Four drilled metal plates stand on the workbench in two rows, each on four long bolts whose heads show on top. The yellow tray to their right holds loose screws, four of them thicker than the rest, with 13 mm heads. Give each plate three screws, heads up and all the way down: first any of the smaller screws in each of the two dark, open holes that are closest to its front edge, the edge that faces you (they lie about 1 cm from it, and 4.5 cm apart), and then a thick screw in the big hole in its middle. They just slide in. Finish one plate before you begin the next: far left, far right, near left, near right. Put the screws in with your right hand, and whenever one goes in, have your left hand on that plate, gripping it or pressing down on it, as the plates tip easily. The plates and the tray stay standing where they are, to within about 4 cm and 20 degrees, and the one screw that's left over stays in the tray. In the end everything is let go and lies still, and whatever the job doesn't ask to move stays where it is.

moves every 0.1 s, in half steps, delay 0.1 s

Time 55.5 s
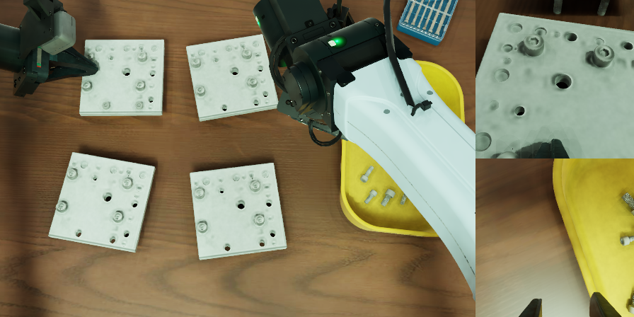C572 R536659312522595523587492452023 L452672334580559505510495401000

R566458533503550521500 L492530487493502509500
R566462533505550521500 L494530487493502509500
R566464533507550521500 L492530487493502509500
R567470531507550521500 L494530487491502509500
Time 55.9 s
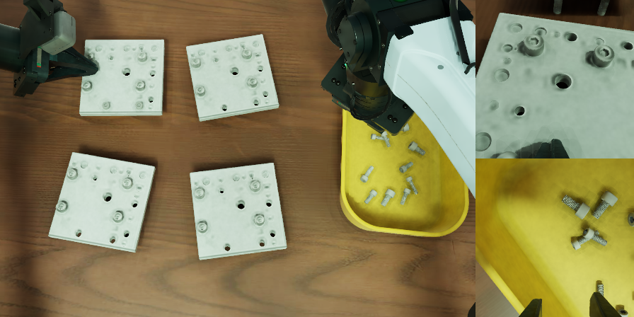C572 R548659311519598508573492432023 L452672334580559505510495401000

R567474531507548521500 L494530487493502509500
R561488530507548521500 L492530487493500509500
R554498531507548521500 L492530487493502509500
R536510531507548521500 L494530485491502509500
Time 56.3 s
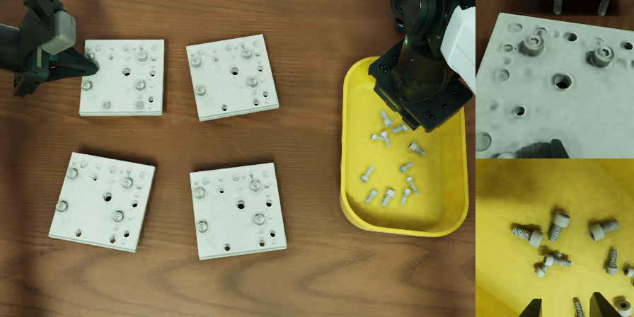C572 R558663311509600497555493417023 L452672334580559505511495401000

R522514531510544519500 L492530487493502509500
R512506534512536514500 L492530487493502509500
R508502533513528510500 L492530487493502509500
R510500532513524506500 L492530487491502509500
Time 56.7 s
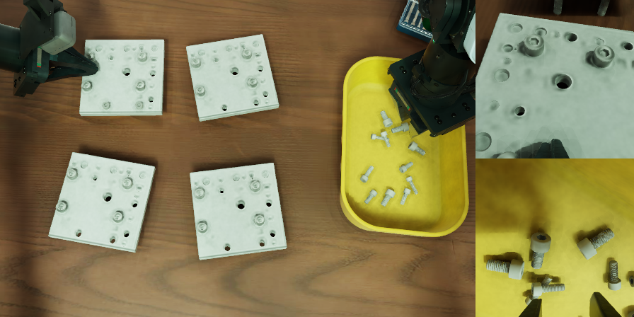C572 R560670310499600492541493409023 L452672334580559505511495401000

R512500530514520504500 L492530487491502509500
R513498528514518504500 L491530489493502509500
R513496526512516502500 L491530489493502509500
R513492526512514502500 L491530489493502509500
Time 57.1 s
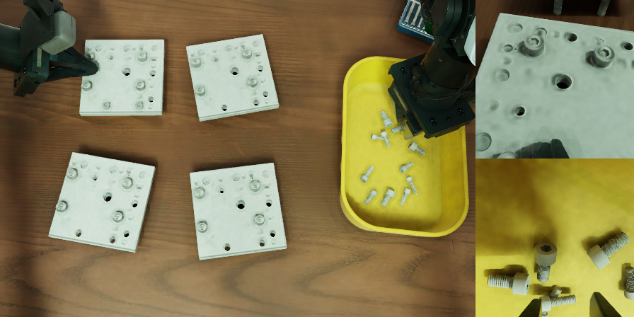C572 R560674311495599492534494406023 L452672334580559505511495401000

R513494528512512500500 L491530489493502509500
R515494528514510498500 L491530489493502509500
R515494528515508496500 L491530489493502509500
R515486526513508496500 L491530489493502509500
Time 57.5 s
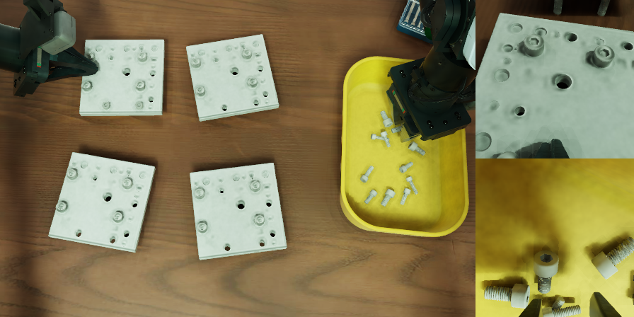C572 R560676311493599492533494406023 L452672334580559505511495401000

R515480528513508496500 L491530489493502509500
R515478528513506496500 L491530489493502509500
R515476528515506496500 L491530489493502509500
R514476530515506496500 L491530489493502509500
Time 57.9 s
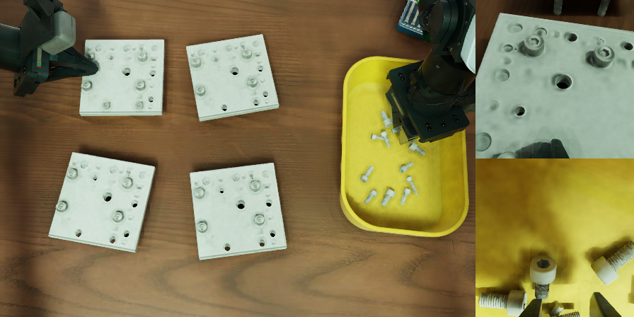C572 R560677311493599492532494405023 L452672334580559505511495401000

R515476526513506496500 L491530489493502509500
R511476522511504495500 L491530489493502509500
R507476521511502495500 L491530489493502509500
R506480517508500497500 L491530489493502509500
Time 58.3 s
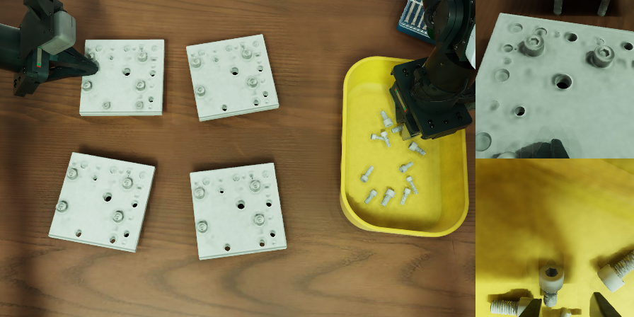C572 R561676313494600495529497404023 L452672334580559505511495401000

R505484511506500497500 L491530489493502509500
R503486506 L491530489493502509500
R501488504 L491530489493502509500
R500490502 L491530489493502509500
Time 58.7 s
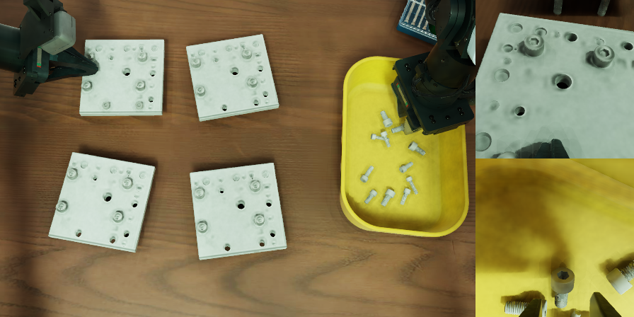C572 R562675314495600497529498404023 L452672334580559505511495401000

R500494500 L491530489493502509500
L491530489493502509500
L491530489493502509500
L491530489493502509500
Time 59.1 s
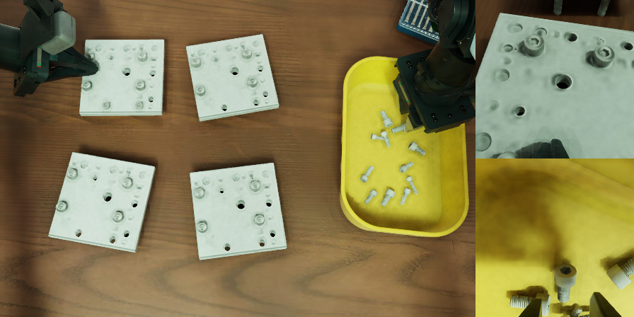C572 R562674314495600498529499404023 L452672334580559505511495401000

L491530489493502509500
R502510502 L491530489493502509500
R503520504498498498500 L491530489493502509500
R505528505 L491530489493502509500
R506534501494498497500 L491530489493502509500
R505538495492498497500 L491530489493502509500
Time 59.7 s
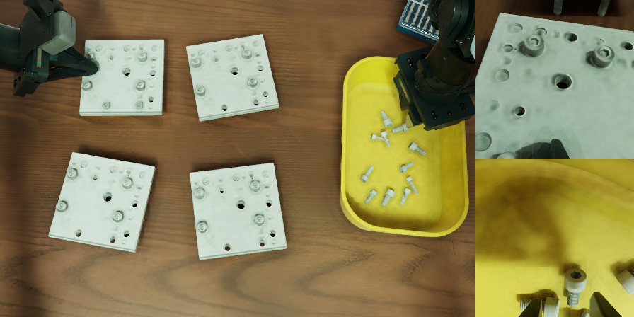C572 R562674316496600501529502404023 L452672334580559505511495401000

R503544490488498498500 L491530489493502509500
R504550486486498498500 L491530489493502509500
R502552484484498500500 L491530489493502509500
R502552484484498500500 L491530489493502509500
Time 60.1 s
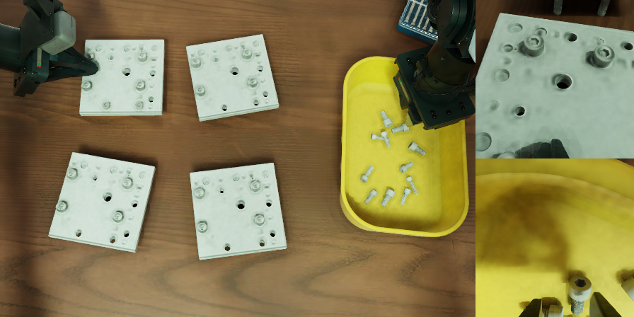C572 R563675316497600500529501404023 L452672334580559505511495401000

R502550484486498500500 L491530489493502509500
R502544486488498500500 L491530489493502509500
R502538486488498500500 L491530489493502509500
R500538486488498500500 L491530489493502509500
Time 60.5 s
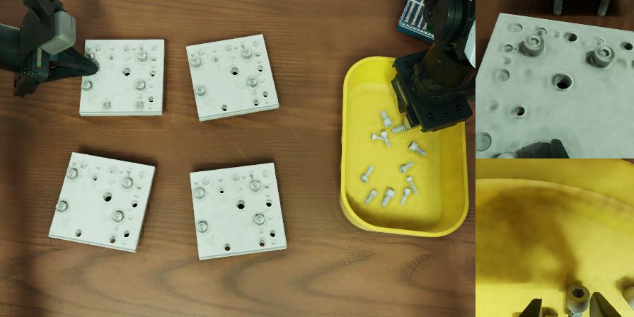C572 R563677316497600499529500404023 L452672334580559505511495401000

R502538486488498500500 L491530489493502509500
R502538486488498500500 L491530489493502509500
R502538486488498500500 L491530489493502509500
R502530488490498499500 L491530489493502509500
R501514494 L491530489493502509500
R500504498 L491530489493502509500
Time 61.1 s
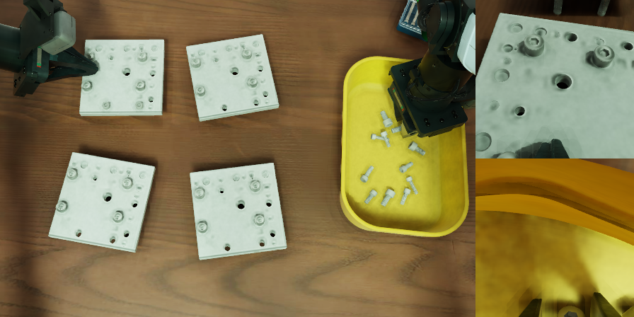C572 R563681315497600494530496405023 L452672334580559505511495401000

L491530489493502509500
L491530489493502509500
L491530489493502509500
L491530489493502509500
L491530489493502509500
L491530489493502509500
L491530489493502509500
R498504498 L491530489493502509500
L491530489493502509500
R498502498 L491530489493502509500
R498502498 L491530489493502509500
R498502498500500500494 L491530489493502509500
R498502498500500500494 L491530489493502509500
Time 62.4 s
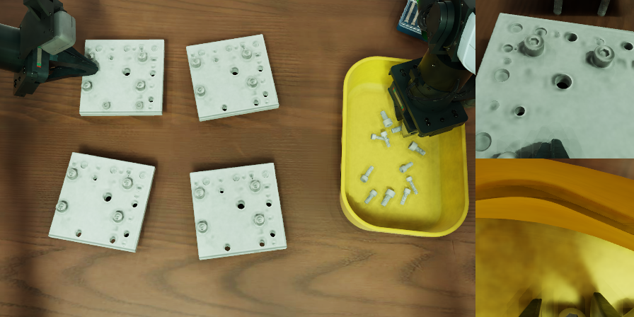C572 R563681315498600495530495405021 L452672334580559505511495401000

R499502496498500502489 L491530489493502509500
R499502496498500502490 L491530489493502509500
R498502498500500502492 L491530489493502509500
R498502498500500502493 L491530489493502509500
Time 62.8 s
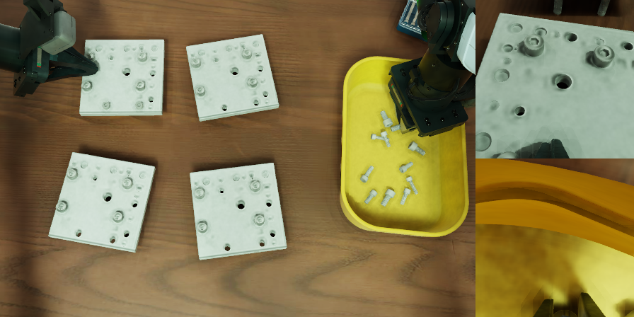C572 R563681315498600495530495405012 L452672334580559505511495401000

R498502498500500502495 L491530489493502509500
R497502496498500502495 L491530489493502509500
R498480502506500501504 L491530489493502509500
R497458510512500502500 L491530489493502509500
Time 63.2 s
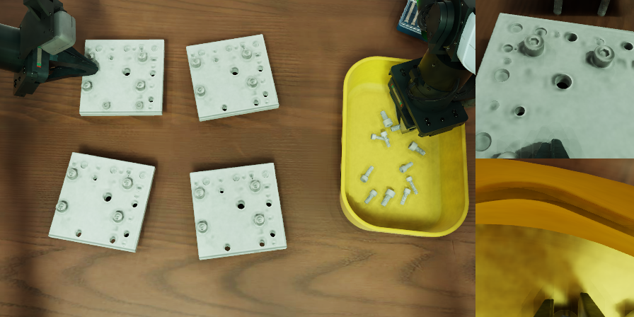C572 R563681315498600495530495405012 L452672334580559505511495401000

R498432514518500500500 L491530489493502509500
R497406520526500501500 L491530489493502509500
R497386522527490495500 L491530489493502509500
R495376520526478489500 L491530489493502509500
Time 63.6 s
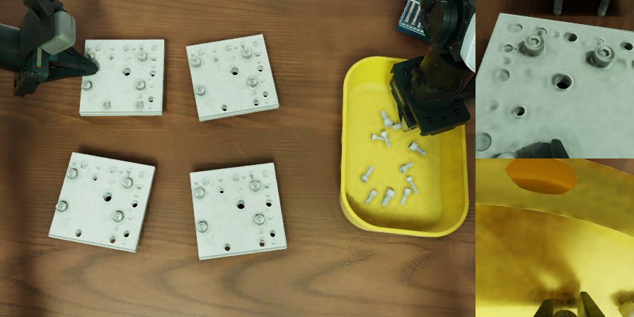C572 R563676316498600499531500405012 L452672334580559505511495401000

R487378521522466483500 L491530489493502509500
R478374527525458479500 L491530489493502509500
R456382533529454478500 L491530489493502509500
R443392535531452476500 L491530489493502509500
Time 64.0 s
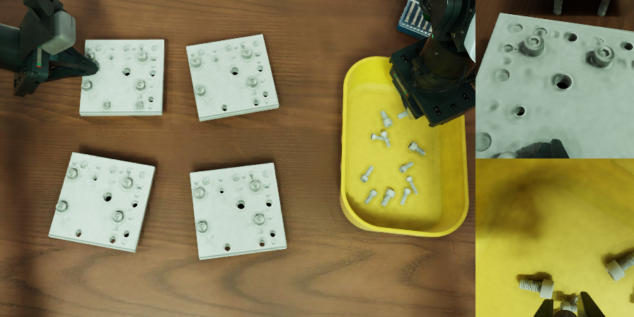C572 R560666316506600503547500412012 L452672334580559505511495401000

R431408536531452478500 L491530489493502509500
R429420535531454478500 L491530489493502509500
R429424537533456480500 L491530489493502509500
R427426535533456480500 L491530489493502509500
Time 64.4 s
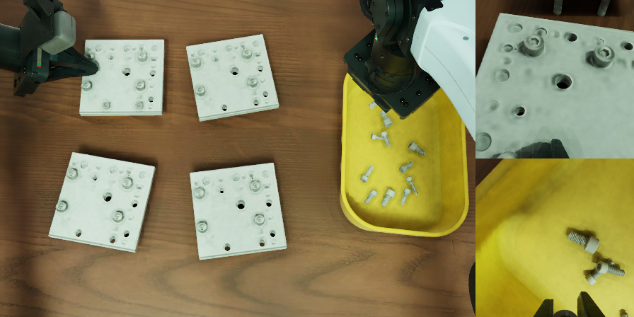C572 R545662320515598515571500429012 L452672334580559505511495401000

R427428531535456480500 L491530489493502509500
R426432527535458482500 L491530489493502509500
R429436521533458482500 L491530489493502509500
R429440519530458484500 L491530489493502509500
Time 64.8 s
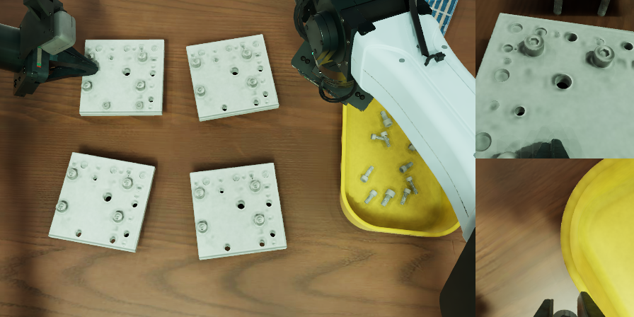C572 R533660324517594530584502446012 L452672334580559505511495401000

R427442519532458486500 L491530489493502509500
R427442519532458486500 L491530489493502509500
R427440519534456488500 L491530489493502509500
R425438519534456490500 L491530489493502509500
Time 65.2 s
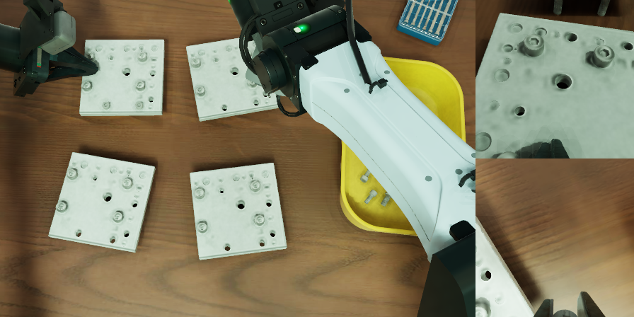C572 R520661327514588545594502467012 L452672334580559505511495401000

R425440517532456490500 L491530489493502509500
R423438516533456492500 L491530489493502509500
R421440516533456494500 L491530489493502509500
R422444512531456496500 L491530489493502509500
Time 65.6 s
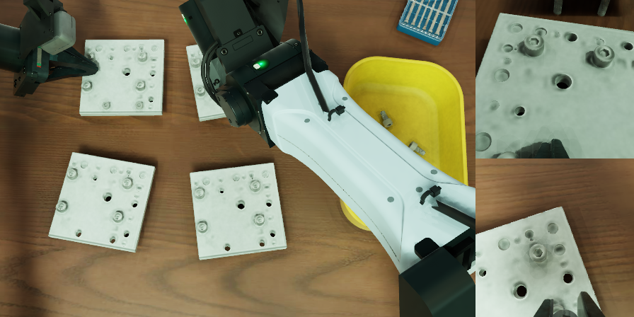C572 R506660331504580560599502490012 L452672334580559505511495401000

R420444512533456498500 L491530489493502509500
R418450512531456498500 L491530489493502509500
R412456509528454500500 L491530489493502509500
R408464508526452501500 L491530489493502509500
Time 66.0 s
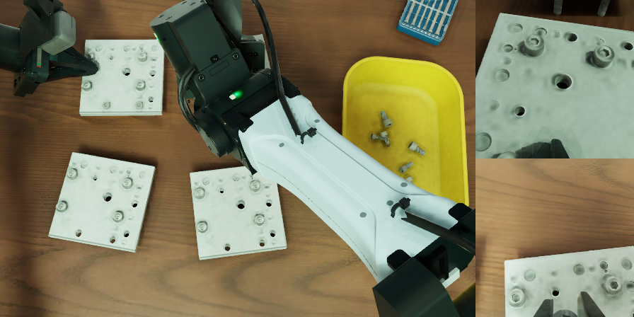C572 R493657334490569572599502512012 L452672334580559505511495401000

R409480504524452501500 L491530489493502509500
R407496502522452501500 L491530489493502509500
R405504498520450503500 L491530489493502509500
R404504498520450505500 L491530489493502509500
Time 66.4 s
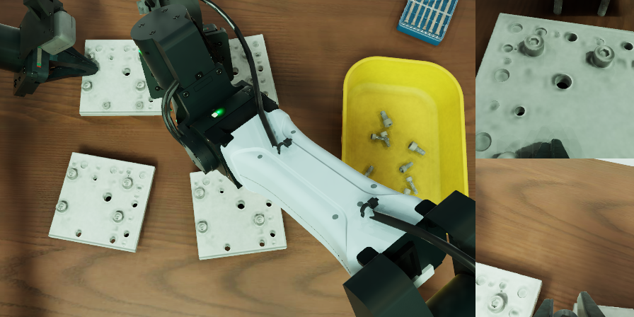C572 R478657338470556577593501536012 L452672334580559505511495401000

R412508491519450507500 L491530489493502509500
R423512486519454508500 L491530489493502509500
R438512482513460506500 L491530489493502509500
R454516480509470505500 L491530489493502509500
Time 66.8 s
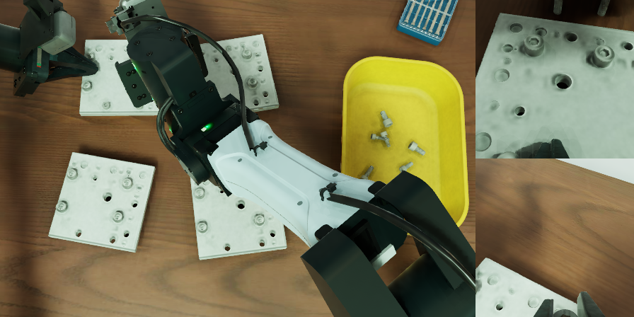C572 R469662338455548575585499552012 L452672334580559505511495401000

R466512484509476505500 L491530489493502509500
R474506485507480505500 L491530489493502509500
R479504487505484505500 L491530489493502509500
R481498490505486505500 L491530489493502509500
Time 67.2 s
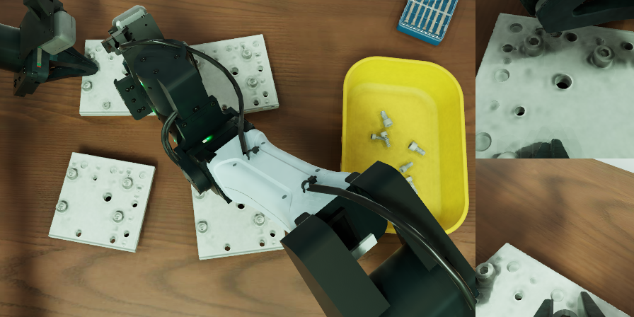C572 R467666337449545573582499557012 L452672334580559505511495401000

R483492492505488505500 L491530489493502509500
R483492492505488505500 L491530489493502509500
R483492492503488506500 L491530489493502509500
R483492492503490506500 L491530489493502509500
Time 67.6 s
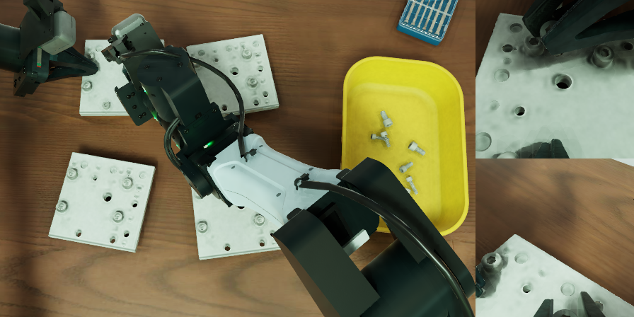C572 R466669336447544572580499560012 L452672334580559505511495401000

R485488492501490504500 L491530489493502509500
R487482492503492504500 L491530489493502509500
R489480495503492504500 L491530489493502509500
R489480495503494504500 L491530489493502509500
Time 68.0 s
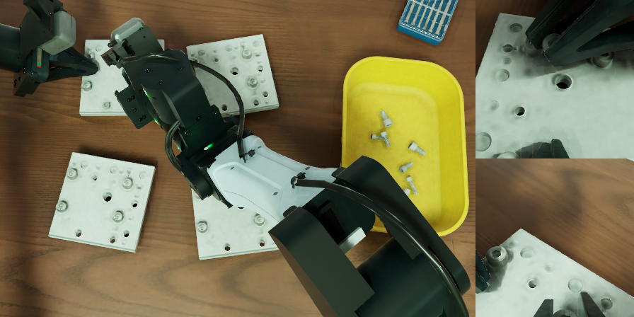C572 R465669336446544571579499561012 L452672334580559505511495401000

R489480495503494504500 L491530489493502509500
R489480495501494504500 L491530489493502509500
R492480497501496504500 L491530489493502509500
R494480499 L491530489493502509500
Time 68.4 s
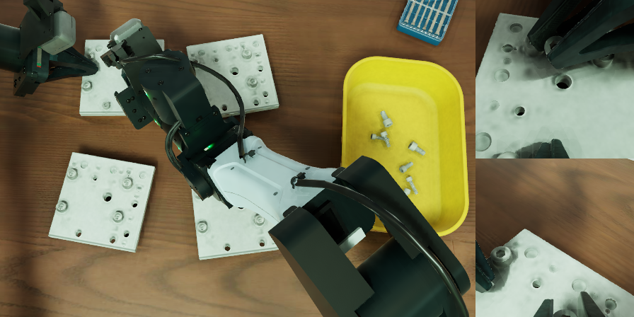C572 R465669336444544570578499562012 L452672334580559505511495401000

R496480499 L491530489493502509500
R498482500 L491530489493502509500
R498482502 L491530489493502509500
R498482502 L491530489493502509500
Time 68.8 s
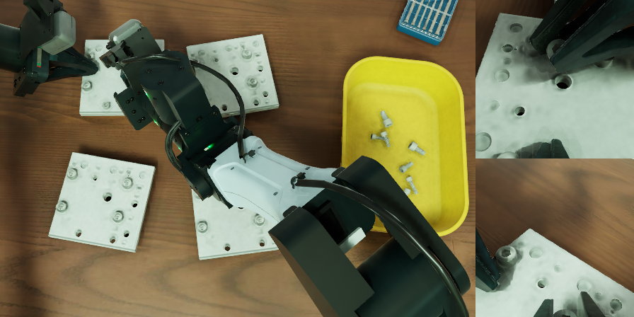C572 R464669335444544570578500563012 L452672334580559505511495401000

R498482502 L491530489493502509500
R498482502 L491530489493502509500
R498482502 L491530489493502509500
R498484502 L491530489493502509500
R498486502 L493530489493502509500
R500492500 L491530489493502509500
L491530489493502509500
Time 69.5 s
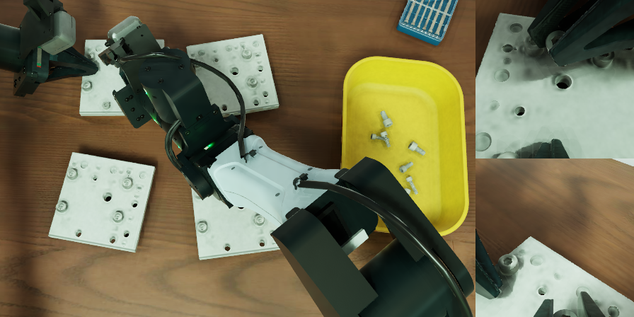C572 R464667336443543570578500563012 L452672334580559505511495401000

L491530489493502509500
L491530489493502509500
L491530489493502509500
R493502495500494502500 L491530489493502509500
R487502490498490502500 L491530489493502509500
R487508492500490502500 L491530489493502509500
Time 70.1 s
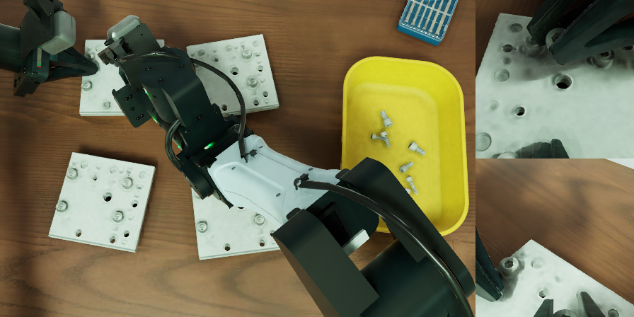C572 R464667335442542570577500564012 L452672334580559505511495401000

R491514495500494502500 L491530489493502509500
R494520497 L491530489493502509500
R499532496 L491530489493502509500
R499542494495496495500 L491530489493502509500
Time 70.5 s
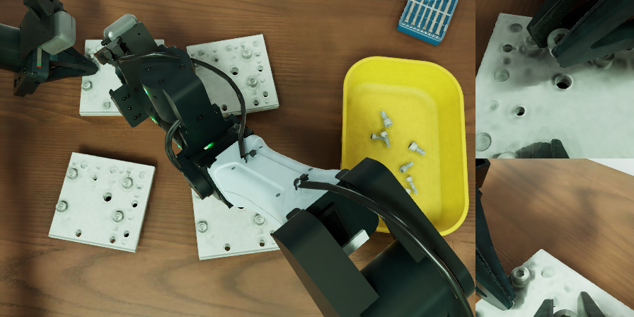C572 R462665335440539570576501565012 L452672334580559505511495401000

R501552492491498495500 L491530489493502509500
R503552494491498493500 L491530489493502509500
R503556494491498493500 L491530489493502509500
R503562494491498493500 L491530489493502509500
R503566494491498493500 L491530489493502509500
R503570494493498493500 L491530489493502509500
R502570496493498495500 L491530489493502509500
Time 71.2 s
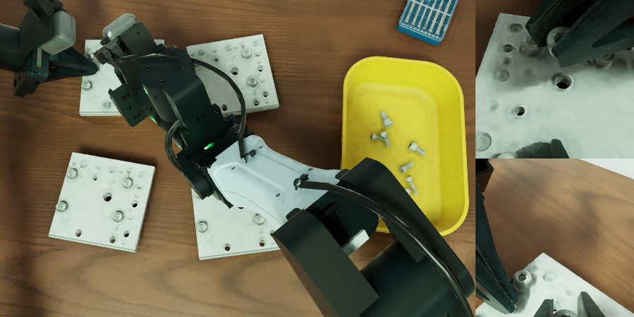C572 R462665335439538569575501566012 L452672334580559505511495401000

R502572496493498495500 L491530489493502509500
R503568492491498493500 L491530489493502509500
R505564493489498491500 L491530489493502509500
R505562493489498491500 L491530489493502509500
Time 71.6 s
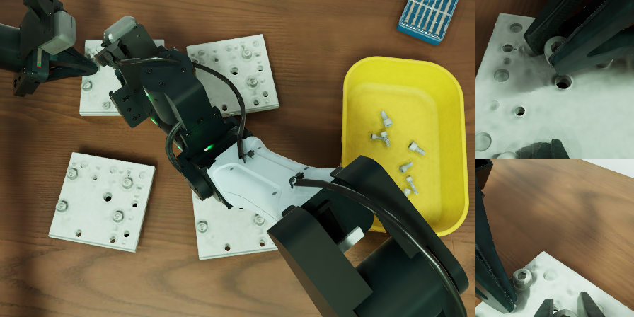C572 R462666335439538569575501566012 L452672334580559505511495401000

R505562493489498493500 L491530489493502509500
R505558495491498493500 L491530489493502509500
R505558495491500493500 L491530489493502509500
R505552495491500493500 L491530489493502509500
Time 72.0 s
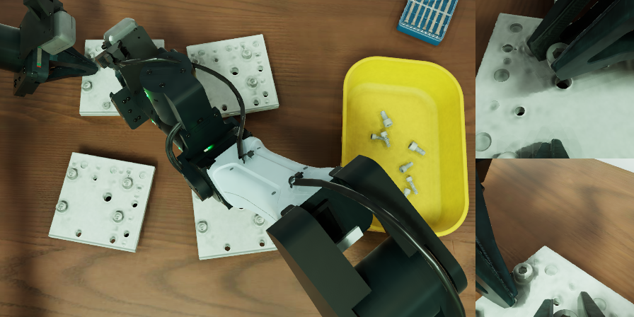C572 R462670335439541568575501566012 L452672334580559505511495401000

R504534497495500495500 L491530489493502509500
R502516498 L491530489493502509500
R502516498 L491530489493502509500
R502516498 L491530489493502509500
R502516498 L491530489493502509500
R502514498 L491530489493502509500
R502514498 L491530489493502509500
R502514498 L491530489493502509500
R500506500498500500514 L491530489493502509500
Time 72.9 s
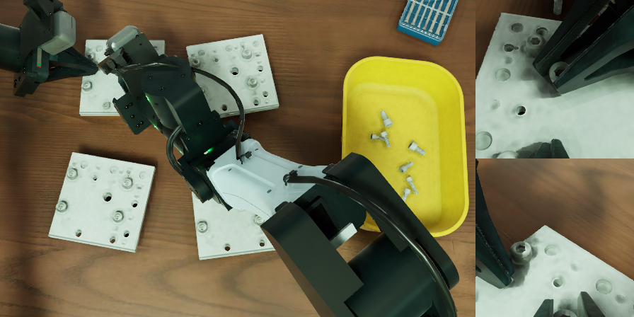C572 R462672335440542568575501566012 L452672334580559505511495401000

R500500500500500500506 L491530489493502509500
R499484504504500502500 L491530489493502509500
R497462508509502505500 L491530489493502509500
R497436510513502510500 L491530489493502509500
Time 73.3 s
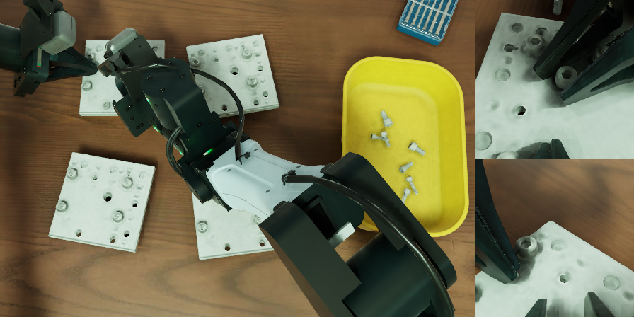C572 R462672334438542567574502567018 L452672334581559505511495401000

R495412511517502512500 L491530489493502509500
R505396509511510507500 L491530489493502509500
R516378504506520503500 L491530489493502509500
R540360499502532500500 L491530489493502509500
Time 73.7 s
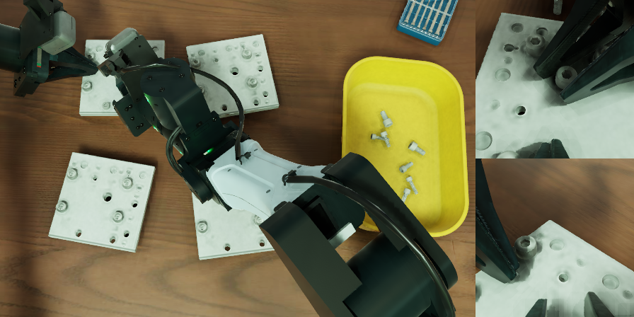C572 R463673333442547566575501566018 L452672334581559505511495401000

R532360504509528505500 L491530489493502509500
R546364500507532505500 L491530489493502509500
R540398501505526505500 L491530489493502509500
R557410493502532502500 L491530489493502509500
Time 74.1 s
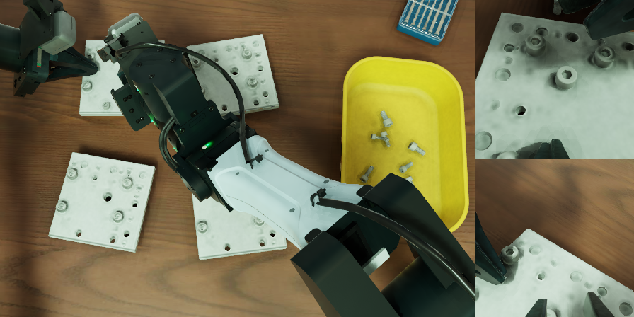C572 R469663332452552571583500556018 L452672334581559505511495401000

R570410489498538502500 L491530489493502509500
R560410491501532504500 L491530489493502509500
R563402494505536507500 L491530489493502509500
R576412488499540504500 L491530489493502509500
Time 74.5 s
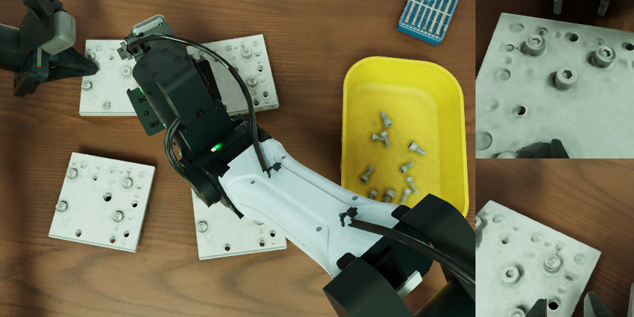C572 R477661329465560572589499545018 L452672334581559505511495401000

R566420490501534504500 L491530489493502509500
R569416493503536506500 L491530489493502509500
R578420488499540506500 L491530489493502509500
R568424491501536506500 L491530489493502509500
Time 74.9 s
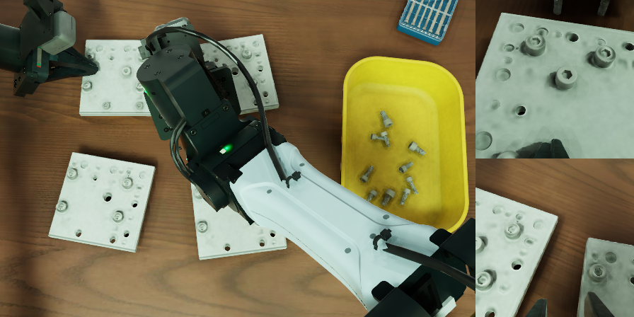C572 R488661323481570569595496530018 L452672334581559505511495401000

R573420497503538508500 L491530489493502509500
R588424493499542508500 L491530489493502509500
R574422501505538509500 L491530489493502509500
R574418503507540511500 L491530489493502509500
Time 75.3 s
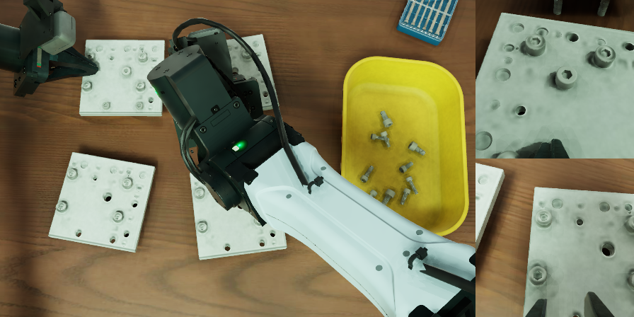C572 R499660319493577564599495516018 L452672334581559505511495401000

R581422494503542510500 L491530489493502509500
R568422501507536511500 L491530489493502509500
R570414507508540513500 L491530489493502509500
R575418499504542513500 L491530489493502509500
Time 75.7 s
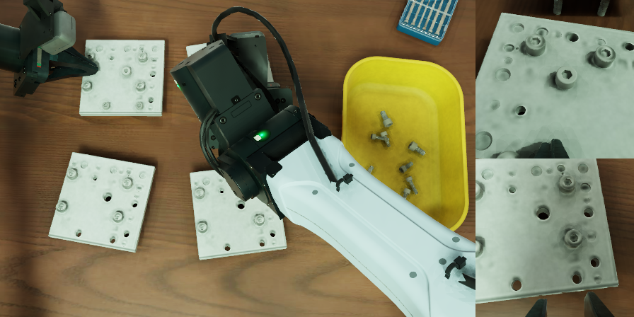C572 R508661315503582557600494503018 L452672334581559505511495401000

R562418506508536513500 L491530489493502509500
R563414510512538516500 L491530489493502509500
R570416505508540515500 L491530489493502509500
R560420508510534513500 L491530489493502509500
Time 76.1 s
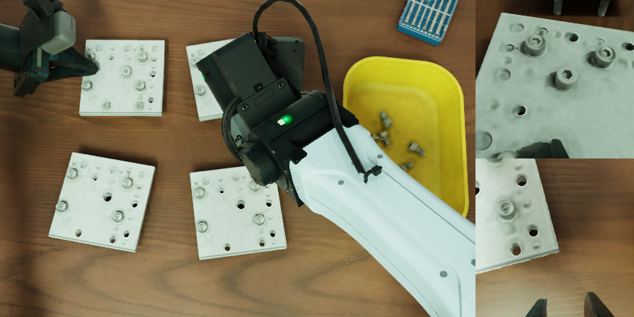C572 R520660310513588546599492487018 L452672334581559505511495401000

R559422510512536516500 L491530489493502509500
R564426500508538515500 L491530489493502509500
R554428503510532515500 L491530489493502509500
R558430505510534517500 L491530489493502509500
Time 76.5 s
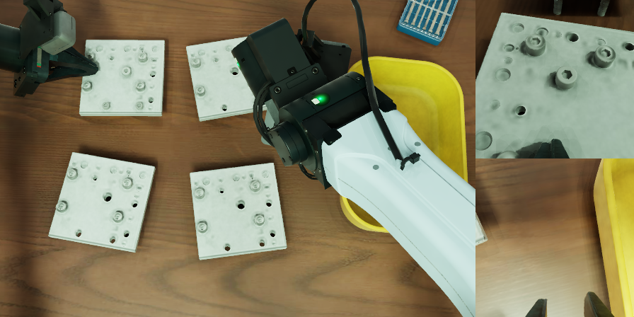C572 R530660307520591536595491471018 L452672334581559505511495401000

R563434500506536519500 L491530489493502509500
R552436503508532517500 L491530489493502509500
R554440503510534517500 L491530489493502509500
R559444497508534517500 L491530489493502509500
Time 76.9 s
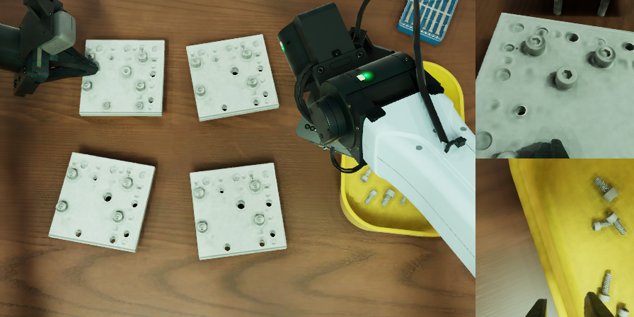C572 R539659304521594526590492457018 L452672334581559505511495401000

R552442501510530515500 L491530489493502509500
R556448501510532517500 L491530489493502509500
R561456496508534517500 L491530489493502509500
R552454501510530515500 L491530489493502509500
